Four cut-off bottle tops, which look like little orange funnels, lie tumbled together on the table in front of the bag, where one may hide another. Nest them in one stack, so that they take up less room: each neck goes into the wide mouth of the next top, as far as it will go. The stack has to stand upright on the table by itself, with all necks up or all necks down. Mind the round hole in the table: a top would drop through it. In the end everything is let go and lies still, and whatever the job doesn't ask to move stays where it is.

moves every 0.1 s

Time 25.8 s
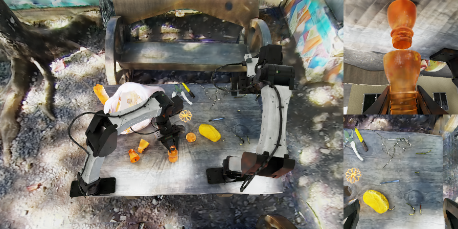C562 R570659366498588548600498508098 L500704314528574438591501542030

hold
L500501500
L500502500
L500505500
L500507499
L499510499
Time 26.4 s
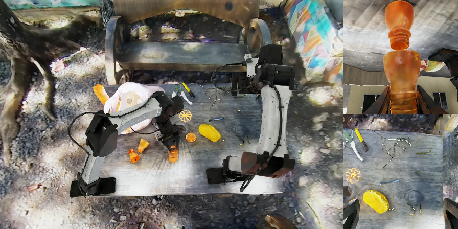C562 R570659366498588548600498508098 L501704315529574439591500542030

L497512497
L497514497
L497515497
L497518497
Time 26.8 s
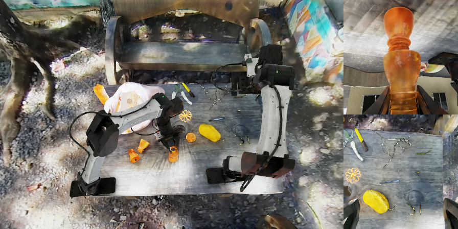C562 R570659366498588548600498508098 L501708315529574439591499542030

L497521497
L496523496
L496523496
L496518496
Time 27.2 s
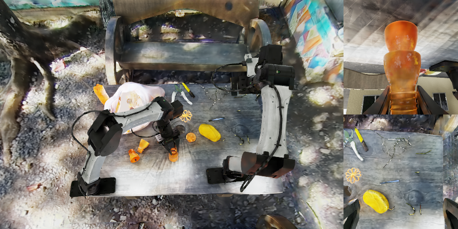C562 R570659366498588548600498508098 L501714315529574439591500542030

L496513497
L497508497
L496508497
L496508497
L496508497
L496508497
